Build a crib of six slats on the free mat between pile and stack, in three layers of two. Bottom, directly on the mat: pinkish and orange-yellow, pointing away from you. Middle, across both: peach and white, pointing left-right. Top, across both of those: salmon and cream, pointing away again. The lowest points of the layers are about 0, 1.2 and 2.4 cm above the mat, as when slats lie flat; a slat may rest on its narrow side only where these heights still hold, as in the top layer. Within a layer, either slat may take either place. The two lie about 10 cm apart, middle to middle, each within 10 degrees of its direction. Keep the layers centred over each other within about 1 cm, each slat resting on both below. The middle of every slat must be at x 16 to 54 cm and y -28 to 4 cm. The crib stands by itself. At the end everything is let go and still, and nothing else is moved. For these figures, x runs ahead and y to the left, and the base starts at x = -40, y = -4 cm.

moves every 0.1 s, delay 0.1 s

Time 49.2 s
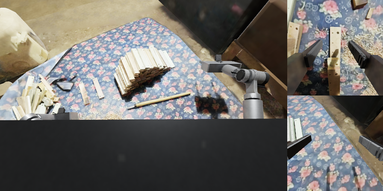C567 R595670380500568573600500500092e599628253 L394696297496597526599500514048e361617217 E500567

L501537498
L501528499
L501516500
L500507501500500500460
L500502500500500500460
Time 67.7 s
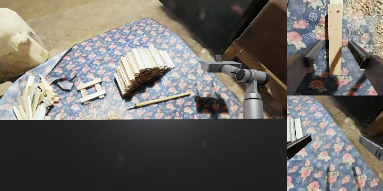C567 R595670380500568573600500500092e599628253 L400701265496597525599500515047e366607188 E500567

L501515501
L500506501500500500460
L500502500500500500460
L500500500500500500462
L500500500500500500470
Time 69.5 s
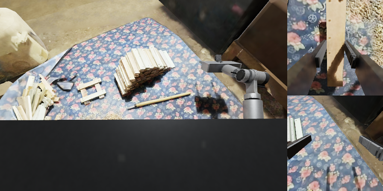C567 R595670380500568573600500500092e599628253 L400698266496597526599500517030e367608190 E500567

L498496531500497500490
L497494544500496500490
L497491557501496500490
L498491561501495500490
L504492564501495500490
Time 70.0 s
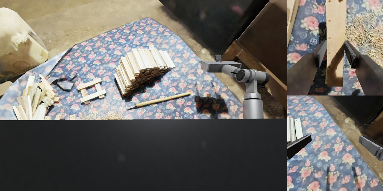C567 R595670380500568573600500500092e599628253 L398696286494597525597500522030e368618206 E500567

L509494564501495500490
L515496563501495500490
L520498561501495500490
L524499560501495499490
L527499558500495499490
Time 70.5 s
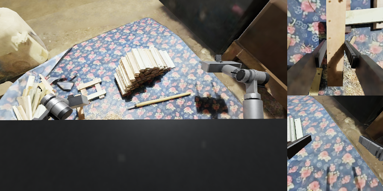C567 R595670380500568573600500500092e599628253 L404694318491596525595501532030e380627237 E500567

L528500558500495500490
L529500558501495500490
L527500554501495499490
L525501551501496499490
L518508535
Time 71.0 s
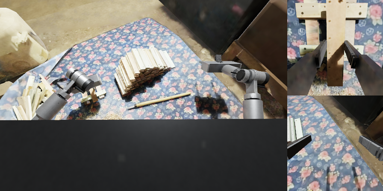C567 R595670379500568573600500500092e599628253 L417696346488597523592502540030e396625263 E500567

L510514520501499500490
L503515507
L501511502
L500509501
L500507500
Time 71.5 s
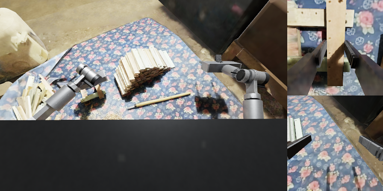C567 R595670379500568573600500500092e599628253 L421703353489597523591501542030e401622271 E500567

L500503500
hold
hold
hold
L501501501500499500514
L501501501500499500514
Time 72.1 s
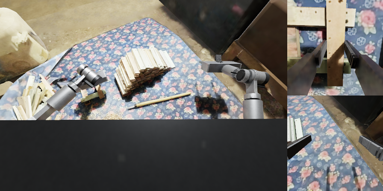C567 R595670379500568573600500500092e599628253 L421703353489597523591501542030e402622271 E500567

L501500501500500500512
hold
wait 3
L500494500
L499487500
L499481498500501500500
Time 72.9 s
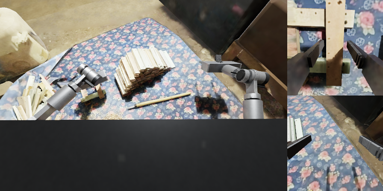C567 R595670379500568573600500500092e599628253 L422702353489596524591500542043e402622271 E500567

L499476495500503500500
L494484479500503500500
L490493464500503500500
L485501449499504500500
L484502443499505500500
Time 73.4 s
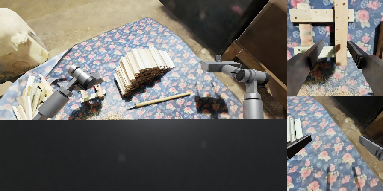C567 R595670379500568573600500500092e599628253 L419693344491596525593499538043e396625262 E500567

L483504440499505500500
L483504441499505500500
L482504440499505501500
L483503440500505501500
Re500500500 L490502464500503500505e476493471
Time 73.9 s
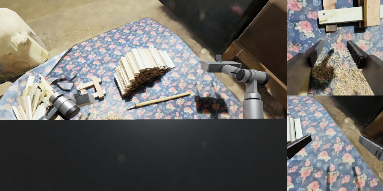C567 R595670380500568573600500500092e599628253 L411693313493596525596500529043e383629236 E500567

Re500500500 L497502489499501500505e481494500
hold
hold
hold
hold
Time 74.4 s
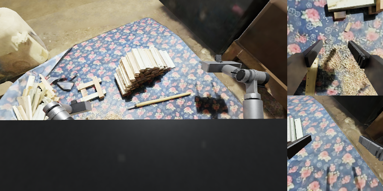C567 R595670380500568573600500500092e599628253 L409694307492597525596500527047e375626229 E500567

L493500496
L486500492
L472501480500502500500
L461501469500504500500
L469502452500505500500
L482503441500505500500
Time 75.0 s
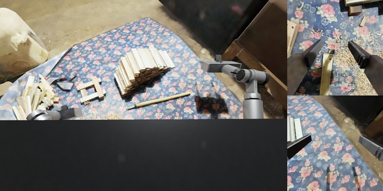C567 R595670380500568573600500500092e599628253 L397694298494596526597500524047e365620219 E500567

L499503439499505500500
L512503443499504501500
L513502461
L509501475499501500500
L504500490
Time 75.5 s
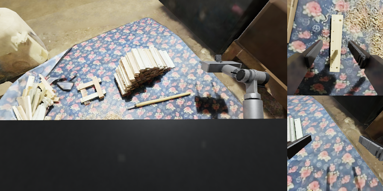C567 R595670380500568573600500500092e599628253 L398695272495597525599501517047e362609196 E500567

L501501497
hold
hold
L501508499500501500500
L502517499
L502528499500501500500
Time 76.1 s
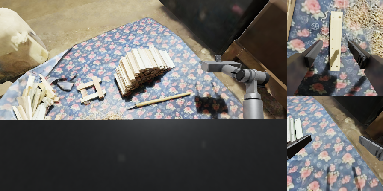C567 R595670380500568573600500500092e599628253 L399697270495597525599501516047e362609195 E500567

L502536499
L501527500
L501515501
L500506501500501500460
L500502500500501500460
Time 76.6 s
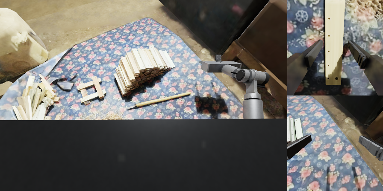C567 R595670380500568573600500500092e599628253 L400709269495597525599501515042e364611196 E500567

L500501500500500500462
L500500500500500500471
L500500500500500500471
L500500500500500500471
L500492500
L500484500
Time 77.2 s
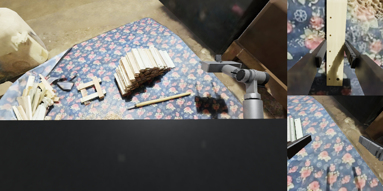C567 R595670380500568573600500500092e599628253 L400709270496597526599500515029e364611196 E500567

L500482500
L500482499
L500490499
hold
hold
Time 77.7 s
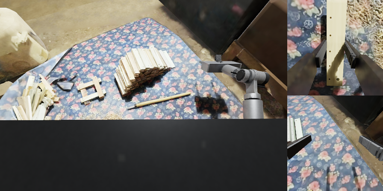C567 R595670380500568573600500500092e599628253 L401701271497596526599499516029e363610195 E500567

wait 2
L498498507
L497496515500498500490
L494491533501496500490
L491487547501494500490
L491486559500493500490
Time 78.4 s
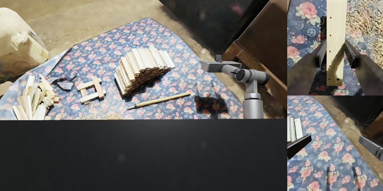C567 R595670380500568573600500500092e599628253 L398699279495597525598500519029e363613203 E500567

L493487564500493499490
L497490568501493499490
L500493568501493500490
L505496568501493500490
L508499568501492500490
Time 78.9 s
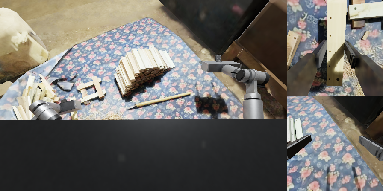C567 R595670380500568573600500500092e599628253 L395695312491597525595501531029e368623231 E500567

L509501565501493499490
L510501563501494499490
L507507546501495500490
L505513530501497500490
L502516512
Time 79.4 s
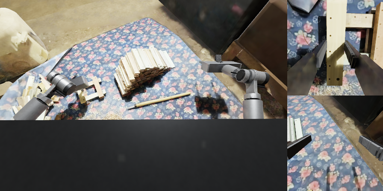C567 R595670379500568573600500500092e599628253 L398698341488596525591500542029e379624257 E500567

L502513504
L501510501
L500508500
L500504500
hold
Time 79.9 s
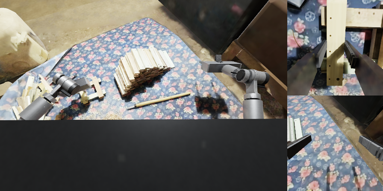C567 R595670379500568573600500500092e599628253 L398704342488596523590501543029e381624259 E500567

hold
hold
L500500500500500500514
L500500500500500500514
L500500500500500500512
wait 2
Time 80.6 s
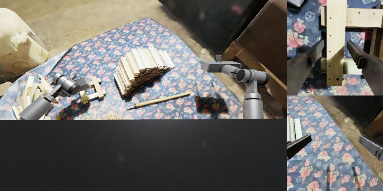C567 R595670379500568573600500500092e599628253 L398704342488596524590501543042e381624259 E500567

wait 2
L500493500
L500486500
L499474498500500500506
L498463497500500500506
L488466482500500500509
L478472468500500500507
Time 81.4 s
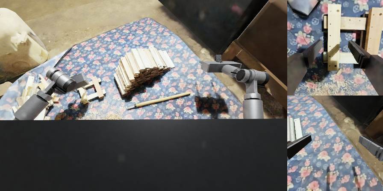C567 R595670379500568573600500500092e599628253 L398691341489596525591499542049e379623257 E500567

L470481454499500500511
L468484450499500500508
L469487450499500501509
L471488455500500501506
L480492468499500500505
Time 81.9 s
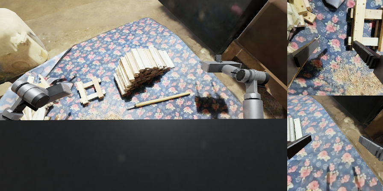C567 R595670380500568573600500500092e599628253 L384680319489596525590499543066e365621239 E500567

L488496480
L495498491
L498500497
hold
hold
